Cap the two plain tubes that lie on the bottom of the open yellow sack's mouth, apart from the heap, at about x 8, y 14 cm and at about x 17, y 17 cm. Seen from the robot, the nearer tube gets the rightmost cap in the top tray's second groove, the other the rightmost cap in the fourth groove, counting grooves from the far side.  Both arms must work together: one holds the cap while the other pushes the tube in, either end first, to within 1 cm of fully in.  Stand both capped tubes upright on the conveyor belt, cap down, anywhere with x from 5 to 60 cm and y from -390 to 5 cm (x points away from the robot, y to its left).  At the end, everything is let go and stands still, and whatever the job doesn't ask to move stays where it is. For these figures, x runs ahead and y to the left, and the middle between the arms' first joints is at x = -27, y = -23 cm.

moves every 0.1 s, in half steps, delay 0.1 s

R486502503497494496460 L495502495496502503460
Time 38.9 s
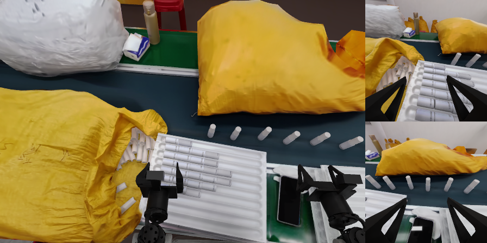C564 R600655287504535593600500496089e591646129 L481656291505535593600497496089e479646131

R473500508494486493460 L490504492495506503460
R446504517487472486460 L478508482487514509460
R430504525481462479474 L466512472482518512477
R421502531479454476490 L456516462479522517493
R423502532480454473500 L455516458477526517500
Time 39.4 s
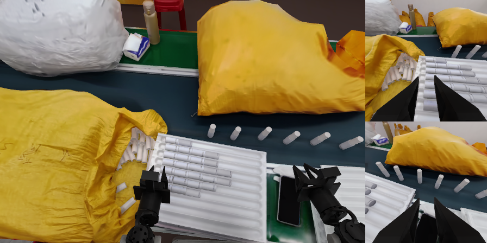C564 R586659289487550586597491520029e603648136 L476658286512546588599503485033e467644130

R421504533480454473500 L454520454473528518500
R419504533478452474500 L450518457473528520500
R423502534478452474500 L450518457473528520500
R422502536478452472500e501518624 L450520455471528518500e362438506
R412506536476448470500e422532618 L447520452471530520500e359428510
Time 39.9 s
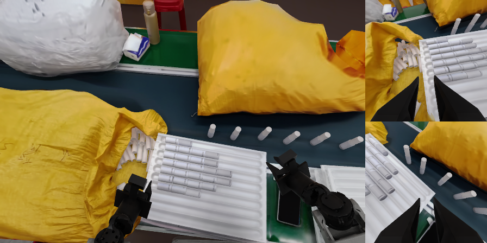C564 R568662294470568567580480557029e620650158 L465663276522566572592510463033e440635130

R393510536472446471500e392534628 L445522450470532521500e356418515
R370516533463440471500e418520658 L440524445468534521500e355406521
R369514539463436467500e451502688 L437526443464534524500e355396530
R373506548464434464500e474484712 L431530441462536524500e357386538
R373508548463430461500e479468725 L430530437460538525500e360378545
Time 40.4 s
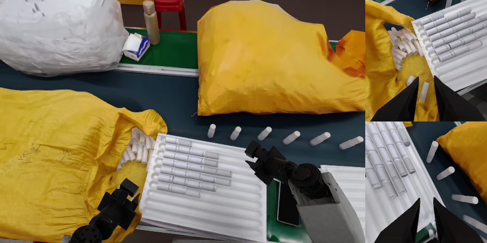C564 R550666298463582543555482581029e611653179 L456666268526581553581512443033e416621134

R376516544461432457500e475456726 L431534441462538524500e374382550
R378522543461434451500e465444728 L433538444462536524500e387388556
R395532538465448450500e457448697 L448542457470530521500e415414552
R415542534472458451500e450454663 L460544474477522517500e440440547
R441538529479470459500e453466618 L478536490488512511500e468472533
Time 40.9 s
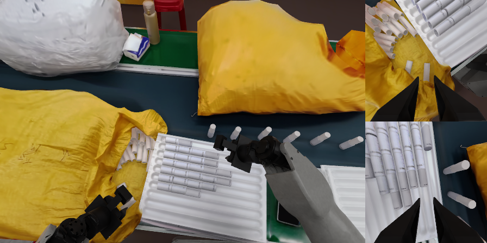C564 R534672301471594519528490595029e607650202 L445674259523593530566508426033e399606141

R462530524488482472500e456478572 L494526499496504503500
R479510519496492489500e472490534 L501510504
R495498507 L502504502
hold
hold
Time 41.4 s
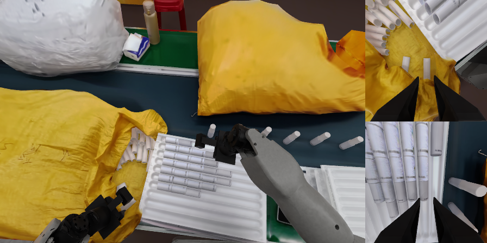C564 R528676304481598511519493598029e601647214 L445677259522594527565507425033e396603144

R504498501
hold
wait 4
R498508498 L501508506491500498500
R497516496 L504514509485500495500
R494518493500498500500 L504522522480500492500
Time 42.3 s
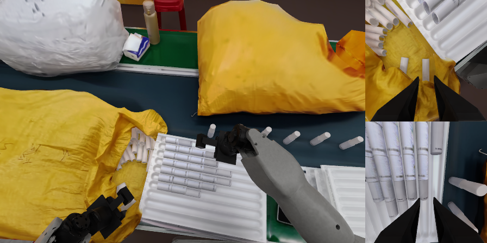C564 R529676304481598511519492598029e601647213 L447680258525594522565501424033e396604147

R494518493e473512477 L503524532478498490500
R493514493e467512476 L504530528484498493500
R488514492 L505532524493498497500e499512543
R485514489 L505526515e499506527
R495514495 L506520507
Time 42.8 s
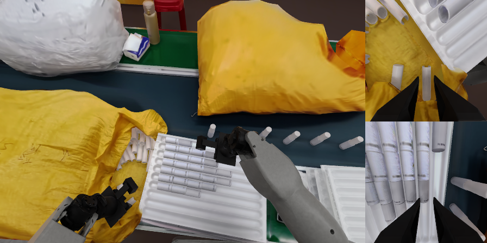C564 R529680304481598511519493598029e597649209 L448688262529595512565490425033e395607157

R495514497e472508481 L503514505
R493514495e465510477 L504512507
R489514494 L503510504
R490512492 L502510502
R495506497 L500504502e494494509
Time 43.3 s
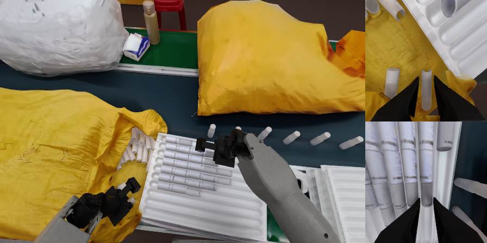C564 R529682303481598511518493598029e593650206 L449691262528595512566490425033e395608159

R495506497e486504493 Le493492507
R497506496e486504493
R495506495
R495506495
R497506496
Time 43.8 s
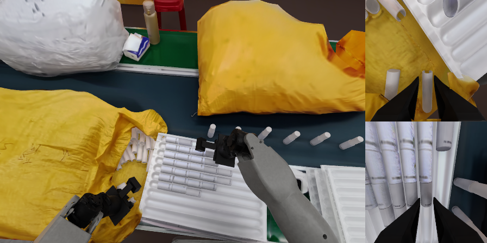C564 R529682304481598511519492598029e592650206 L449691263528595512566490425033e395608160

R497504496
R497504496
R497504496
R497504496
R497504496500500500471 L500500500500500500468
R497504496500500500471 L500500500500500500468
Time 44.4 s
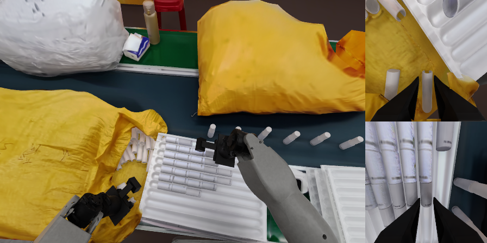C564 R529682304481597511519492598023e592650206 L449691263528595512566490425020e395608160

R500504498500500500477 L500500500500500500481
R500504498498498500478e489502494 L500500500500500500481
R500504498498500500478e489502494 L500500500500500500481
R497504496
R499504496
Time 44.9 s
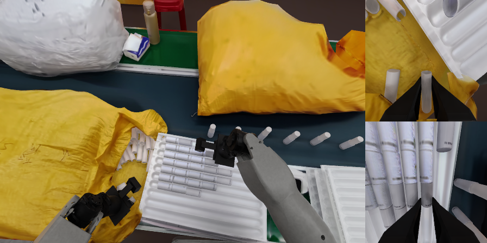C564 R528682304481597511518492598023e591650205 L449691263528595512566490425020e395608160

R502504498
R502504498
R501504496
R502496498 L504498507
R502490498 L507496513
R502466500504500509490 L515488532503500495490
R502444500506502517490e490506482 L520482547507500493490
R498430509509504533490e479510468 L523466561509498492490
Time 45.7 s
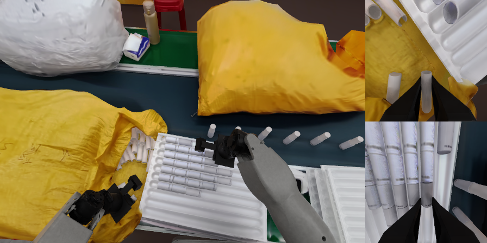C564 R528678303475596512519493598023e589651203 L450690267530595513565490425020e395609163

R491428518511506545490 L527454562510498490490e501506535
R473432520513506553490 L528428556513498485490e491492524
R468440521513506554490 L523408550516500487490
R466442523514506556490e463504471 L532392548523502483490
R466440523514506556490e473502477 L550392543528504478490
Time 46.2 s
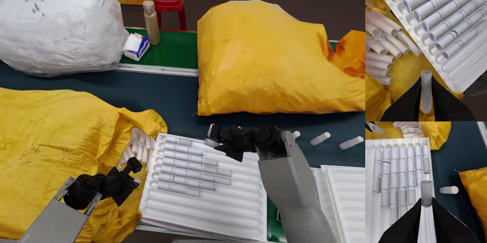C564 R523662309437574524528493596023e581652195 L457672281540588525565491425020e396611167

R477444525513506553490 L568400543533504471490
R484444534513510553490 L579410545536504468490e527536492
R469438527514506556490e469498488 L585410554541504463490e538548498
R464440524514504556490e482498491 L582402561543506463490
R482452522511504545490 L579398567545504462490
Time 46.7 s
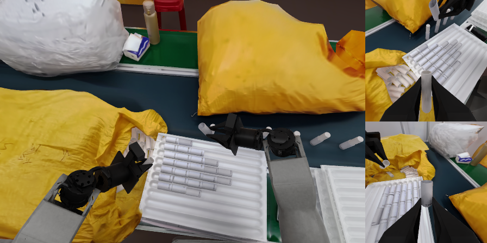C564 R515647315411533533534498594023e573652191 L474648293563562547560499420020e402618167

R495462527510508537490 L583396567545504462490
R486470513507504525490e511502502 L581398567545504462490
R485480505505502513490e542506504 L581398565545504460490
R506496501 L575398568545502460490
R525500511 L579398567543504461490
